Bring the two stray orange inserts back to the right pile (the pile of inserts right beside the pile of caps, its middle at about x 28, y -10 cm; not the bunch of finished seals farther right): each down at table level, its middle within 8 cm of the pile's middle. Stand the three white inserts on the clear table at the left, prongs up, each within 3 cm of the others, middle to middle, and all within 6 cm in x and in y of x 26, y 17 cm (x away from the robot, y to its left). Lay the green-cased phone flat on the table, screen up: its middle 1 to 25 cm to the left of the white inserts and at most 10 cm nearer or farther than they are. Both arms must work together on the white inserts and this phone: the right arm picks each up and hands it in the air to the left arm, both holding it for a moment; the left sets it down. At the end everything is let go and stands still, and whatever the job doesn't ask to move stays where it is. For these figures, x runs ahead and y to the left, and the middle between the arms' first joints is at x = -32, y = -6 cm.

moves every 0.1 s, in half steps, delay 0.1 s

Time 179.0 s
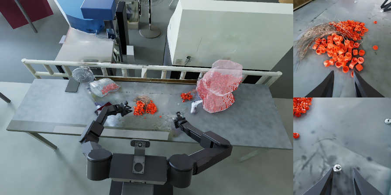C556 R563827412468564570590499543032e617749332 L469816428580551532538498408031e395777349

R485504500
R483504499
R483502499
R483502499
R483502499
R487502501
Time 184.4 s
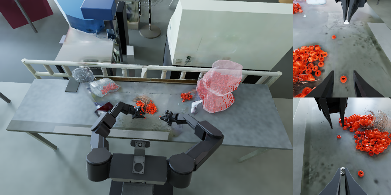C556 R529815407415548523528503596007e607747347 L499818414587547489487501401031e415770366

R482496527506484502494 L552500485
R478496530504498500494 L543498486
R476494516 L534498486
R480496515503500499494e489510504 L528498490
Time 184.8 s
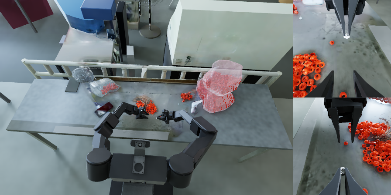C556 R523815408412545513515501599007e600747354 L506819413587548488486501401031e419771367

R490494513 L524498491e511498505
R490490518 L525496491e513496506
R496494514 L520502489
R493494512 L521496492
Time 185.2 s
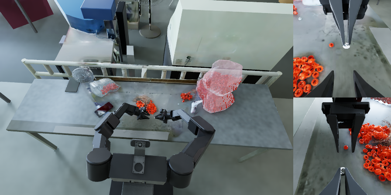C556 R519815409412546511513501599007e598748355 L508819412587547489487500401031e420772367

R490492513 L525496491
R491492511 L525494491
R498492510 L525494491
R502492510 L525496493
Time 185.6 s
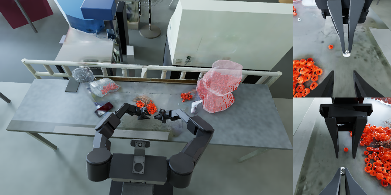C556 R517815409412547511513501599007e597749356 L510819412587548488487500401031e421772367

R504490511 L522494494
R504490511 L518496493
R504490511 L513498495
R504490511 L511498496
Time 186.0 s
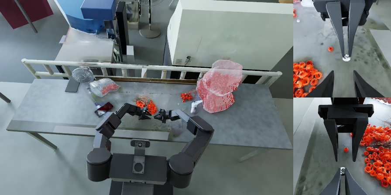C556 R516815410412547512513501599007e596749356 L511819411587547488486501401031e422772367

R505494509 L511496496
R507498505 L511498494
R507500503 L511498496
R506500502 L508498497
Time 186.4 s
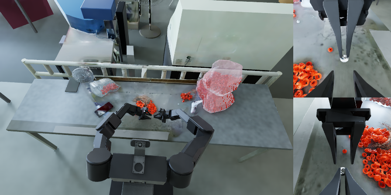C556 R516814410412546512514500599007e597749356 L512819411587547488486501401031e423772367

R506500502
R504500502
hold
L502500501
L504498500
L509496499
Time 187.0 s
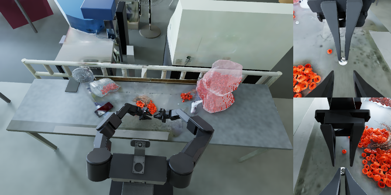C556 R516814411412545513514500599007e597749356 L513819411587547488486500401031e423772367

L512492498
L512492498
L509492499
L509492499
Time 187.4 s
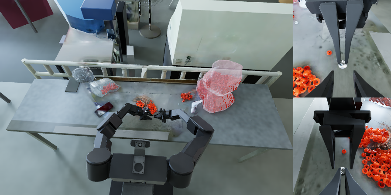C556 R516814411412545513514500599007e597749356 L514819411587547487486500401031e424772368

L509490499
L507490499
L504490500
L504492500
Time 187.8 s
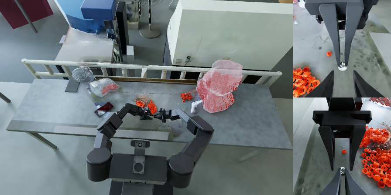C556 R516814411412545513514500599007e597749356 L515818410587548487486500401031e424772368

L504492502
L504492502
L504494502
L502496501
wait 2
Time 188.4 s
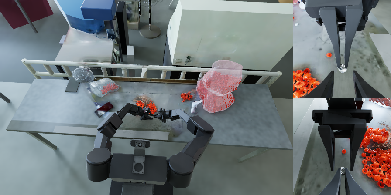C556 R516814411412545513514500599007e597749356 L515818410587547487485500401031e424772368

hold
hold
L500500500
L500500500
L502498501
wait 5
L500500500499500502475
L500500500500500500475
L502496501499500497487
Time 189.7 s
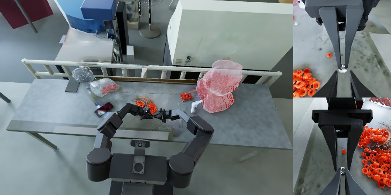C556 R516814411412545513514500599007e597749356 L515818411587548488486500401010e425772368

hold
L500498500500500500505
L500498500500500500505
L500498500500500500505
hold
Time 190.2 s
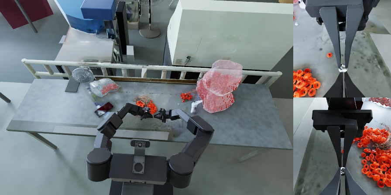C556 R516814411412545513515500599007e597749356 L515818410587548488486500401002e425772368

hold
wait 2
L502498501500500500521
L500498500500500500521
L501498503500500500513
